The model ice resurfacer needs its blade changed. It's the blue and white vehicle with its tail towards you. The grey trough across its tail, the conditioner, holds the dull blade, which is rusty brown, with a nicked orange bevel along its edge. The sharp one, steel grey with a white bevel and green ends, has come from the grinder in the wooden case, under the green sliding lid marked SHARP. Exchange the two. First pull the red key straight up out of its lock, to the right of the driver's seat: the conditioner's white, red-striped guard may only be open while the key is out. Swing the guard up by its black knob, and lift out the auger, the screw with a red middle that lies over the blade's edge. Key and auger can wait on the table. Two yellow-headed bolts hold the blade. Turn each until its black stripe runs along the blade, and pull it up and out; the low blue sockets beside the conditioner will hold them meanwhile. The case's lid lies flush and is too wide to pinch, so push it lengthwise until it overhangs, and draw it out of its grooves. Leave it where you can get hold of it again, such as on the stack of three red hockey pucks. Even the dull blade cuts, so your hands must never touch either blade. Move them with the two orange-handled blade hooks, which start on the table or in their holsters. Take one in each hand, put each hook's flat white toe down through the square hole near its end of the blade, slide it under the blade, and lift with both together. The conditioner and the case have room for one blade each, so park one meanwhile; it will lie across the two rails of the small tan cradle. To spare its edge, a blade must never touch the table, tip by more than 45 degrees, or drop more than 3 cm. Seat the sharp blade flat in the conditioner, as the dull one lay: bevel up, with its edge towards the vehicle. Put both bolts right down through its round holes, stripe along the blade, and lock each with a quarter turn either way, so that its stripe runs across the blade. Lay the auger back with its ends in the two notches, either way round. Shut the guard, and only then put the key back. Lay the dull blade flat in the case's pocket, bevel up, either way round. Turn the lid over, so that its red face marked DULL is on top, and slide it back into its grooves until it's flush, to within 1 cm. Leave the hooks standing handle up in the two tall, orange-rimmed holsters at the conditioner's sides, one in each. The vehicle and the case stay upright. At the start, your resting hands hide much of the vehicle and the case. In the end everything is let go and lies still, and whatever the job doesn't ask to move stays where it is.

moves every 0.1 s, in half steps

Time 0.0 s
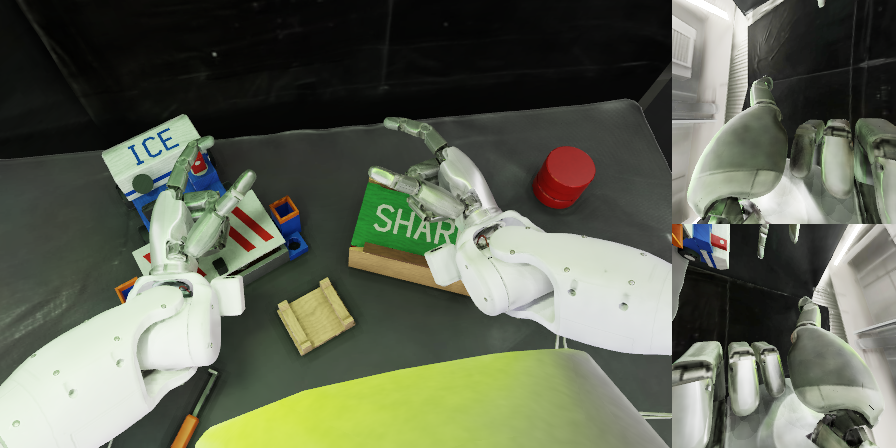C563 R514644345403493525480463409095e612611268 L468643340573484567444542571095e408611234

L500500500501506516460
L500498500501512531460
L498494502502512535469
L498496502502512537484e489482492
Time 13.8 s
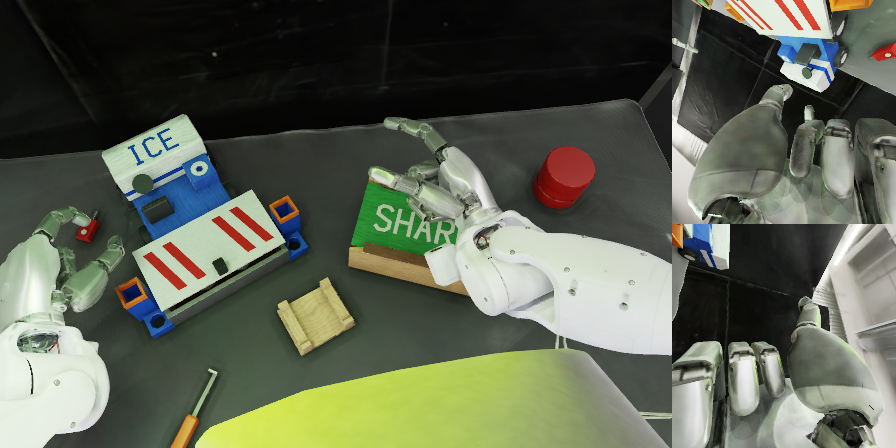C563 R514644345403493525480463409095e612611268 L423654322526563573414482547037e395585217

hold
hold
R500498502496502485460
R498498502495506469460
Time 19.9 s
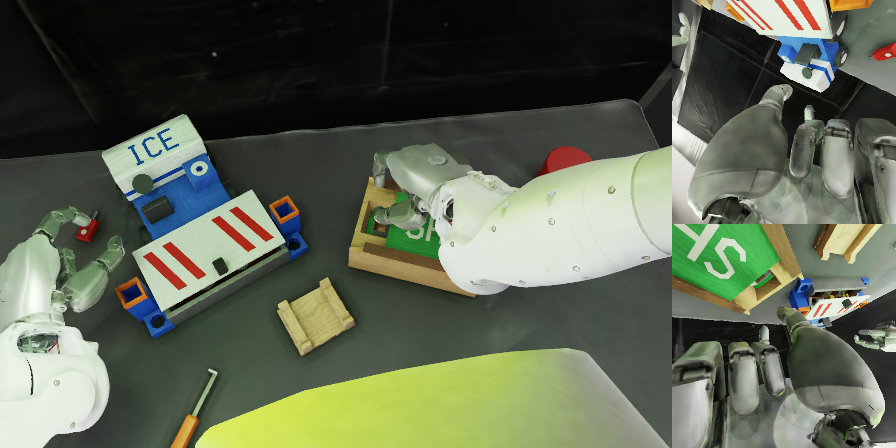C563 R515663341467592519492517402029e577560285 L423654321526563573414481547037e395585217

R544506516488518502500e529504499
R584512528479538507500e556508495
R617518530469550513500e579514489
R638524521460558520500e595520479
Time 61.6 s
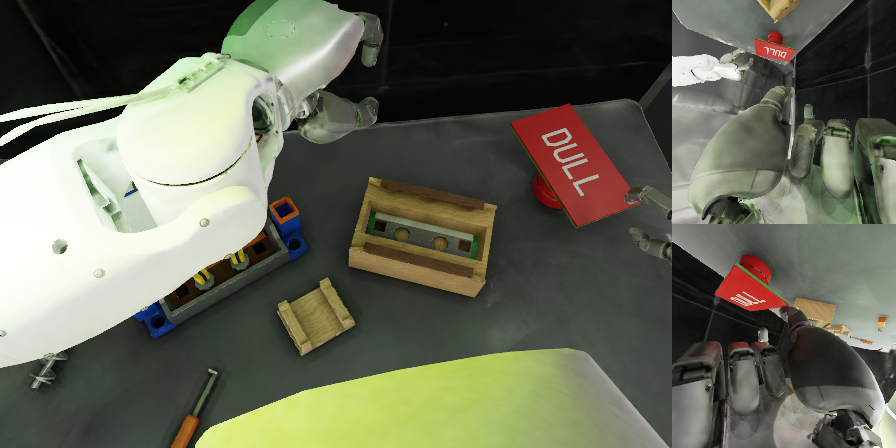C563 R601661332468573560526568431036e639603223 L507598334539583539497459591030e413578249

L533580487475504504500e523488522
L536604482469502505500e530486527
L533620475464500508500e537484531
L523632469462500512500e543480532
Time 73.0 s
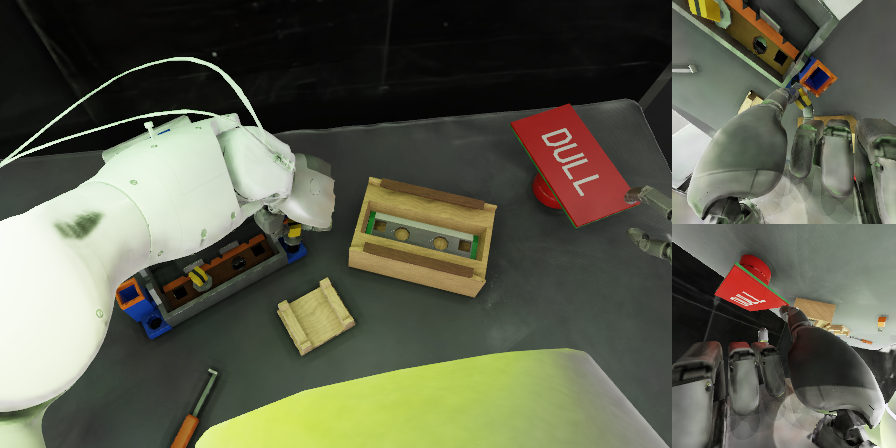C563 R601661332468573560526568431037e639603223 L483677335475595518591517538016e446576269

L497514491
L500520498
L499522496505500493490
L495518495508500487490
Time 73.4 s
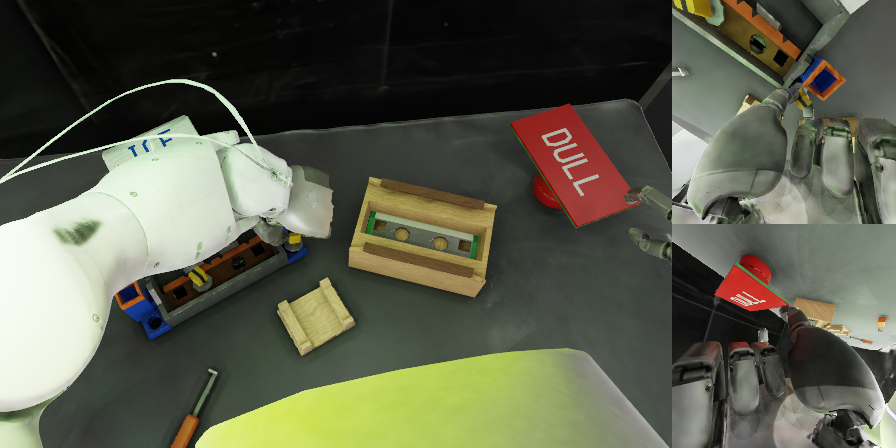C563 R601661332468573560526568431037e639603223 L483680334477595520592514538016e445577269

L490512496506500489490
L495510495506500491490
L498508498
L498504498
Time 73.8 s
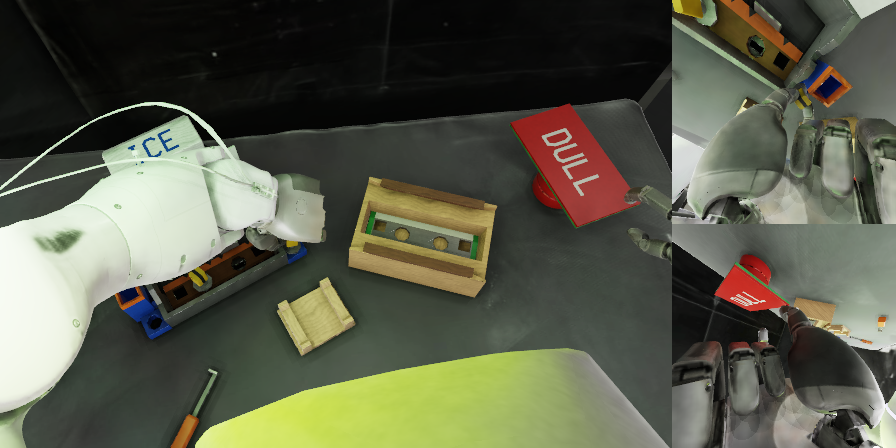C563 R601661332468573560526568431037e639603223 L482683334483595524592506538016e442579268

L500502498498500500520
L500500498498500500520
L500500498500500500514
hold
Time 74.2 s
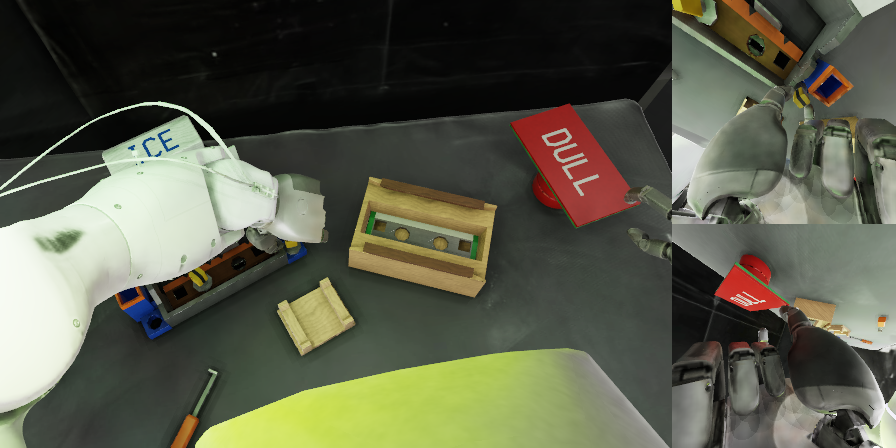C563 R601661332468573560526568431037e639603223 L482683333483596524592506538030e442579268

hold
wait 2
L500496500
L500492500
L502484498
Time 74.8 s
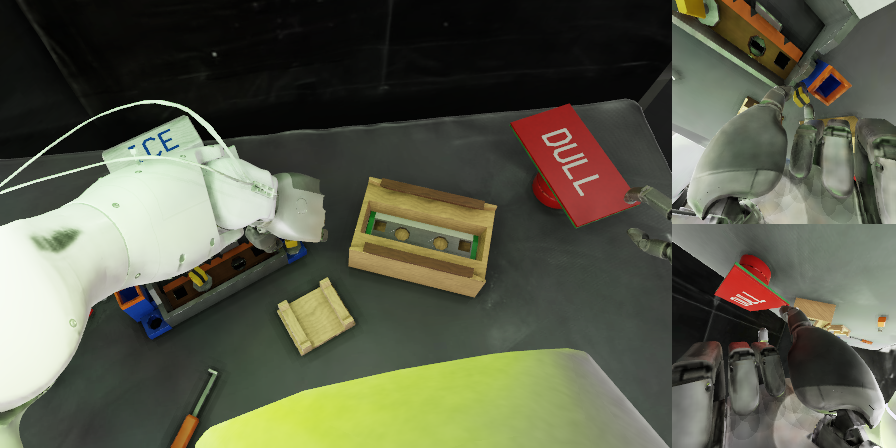C563 R601661332468573560526568431037e639603223 L482681333483596524592507538030e442577267

L503478496
L503470496
L503466496
L502466498e505468497
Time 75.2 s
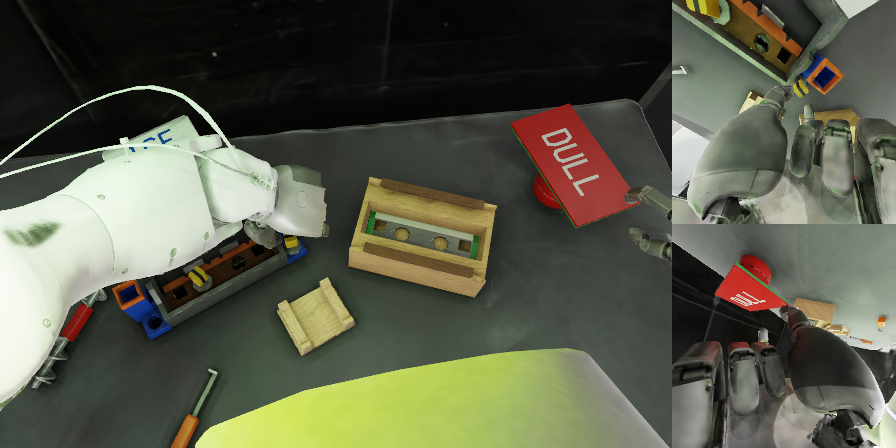C563 R601661332468573560526568431037e639603223 L483675332483596524592507538030e440572266

L500466500e507468495
L502476500502484498500
L501490496503468494500
L499496496503464494500
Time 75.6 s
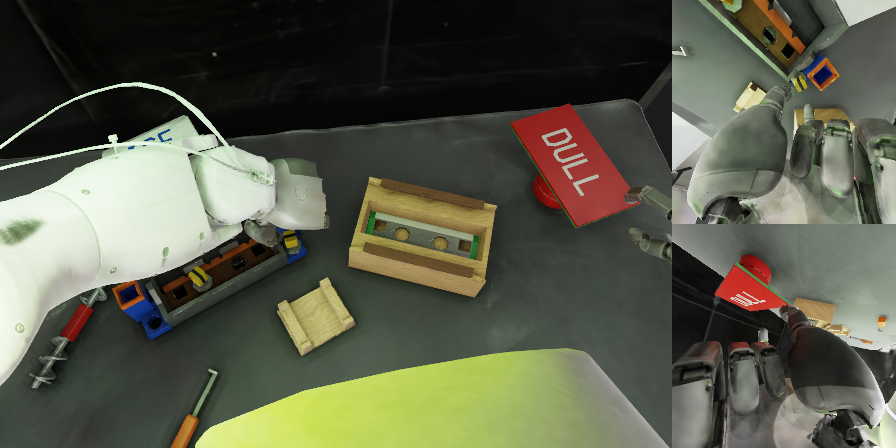C563 R601661332468573560526568431037e639603223 L483671332481596523585504552030e439567265

L497496495503464494500
L499494496503464492500
L498494498503464492500
L498494498503464494500
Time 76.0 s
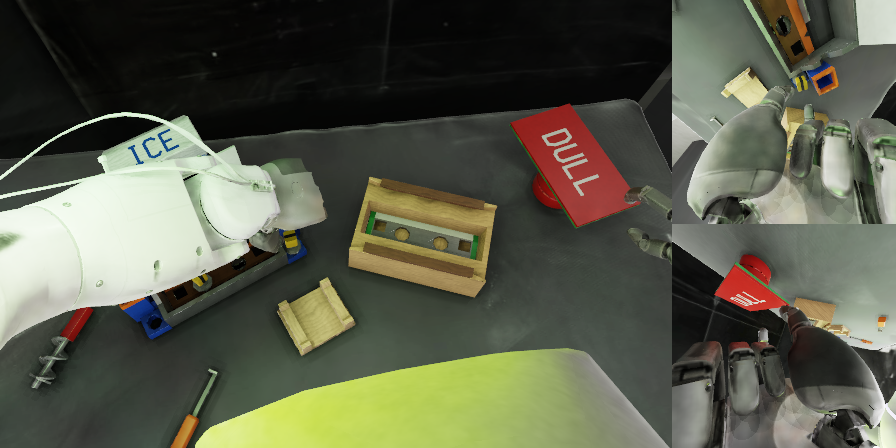C563 R601661332468573560526568431037e639603223 L482670331480596520570499571030e436566263

L499494496505464495500
L499496496505464495500
L499496496503464494500
L499496496503464494500
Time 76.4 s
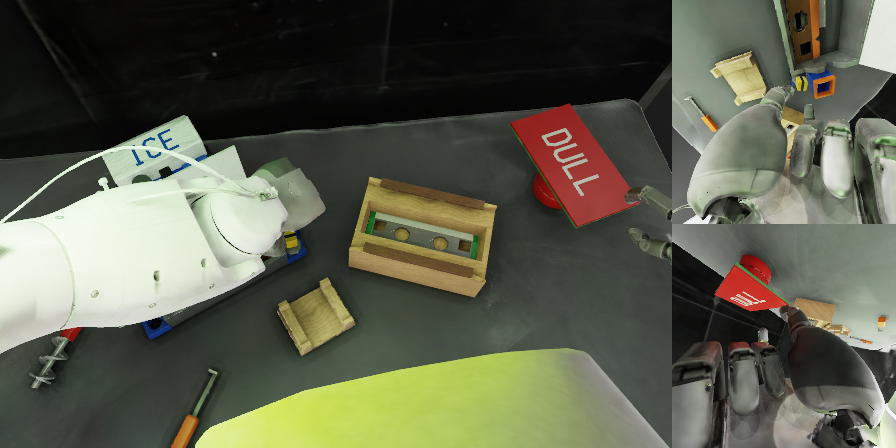C563 R601661332468573560526568431037e639603223 L482669330479596517544494590030e434566262

L499496496503464494500
L499496494503464492500
L499496494503464492500
L499498496503464494500
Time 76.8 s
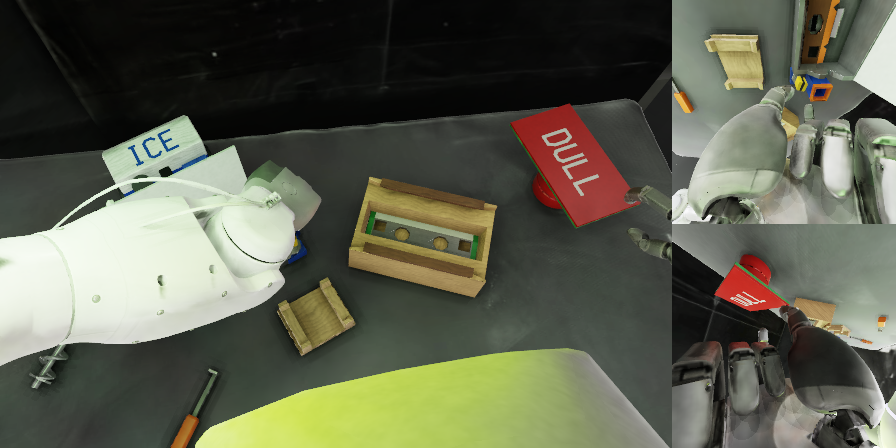C563 R601661332468573560526568431037e639603223 L481668329479597514517489598030e434566262

L499498496503464494500
L499496494503464494500
L501496494503464494500e605426518
L502494498505466495500
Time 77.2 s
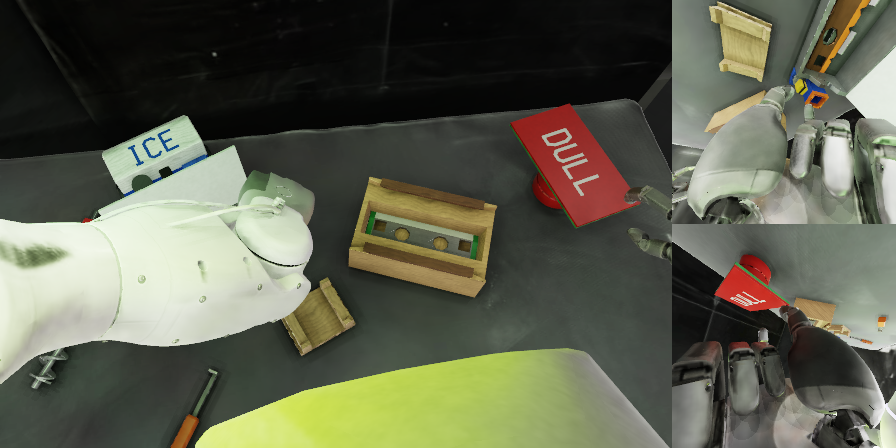C563 R601661332468573560526568431037e639603223 L481668328480598510488487598030e444560264

L502490500507468497500
L502496498502482498500
L504498501
hold
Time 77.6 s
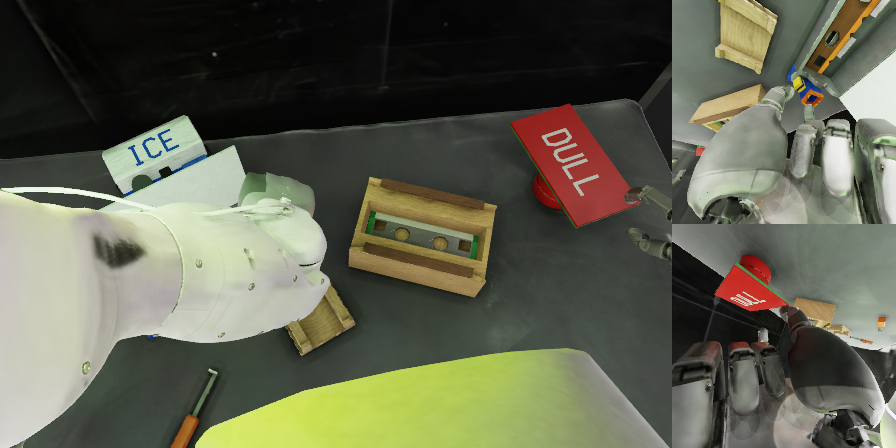C563 R601661332468573560526568431037e639603223 L481667328480598510477486596030e455554264

hold
L483508493498494498500e500498500
L439524478494482497500e500496498
L393534462490468498500e501492496
L368532455492460501500e501492496
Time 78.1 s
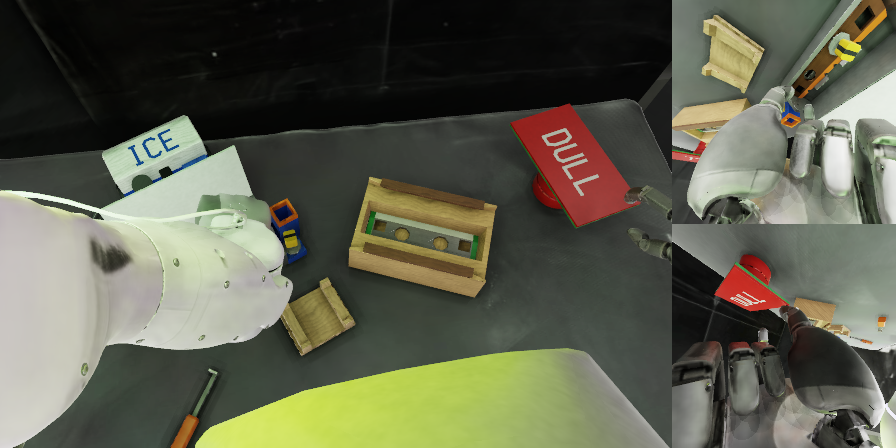C563 R601661332468573560526568431037e639603223 L464673321480598501460491591030e455553264

L377518461498462502500e501492496
L417506474502476500500e503494496
L469502491502492500500e502498498
hold
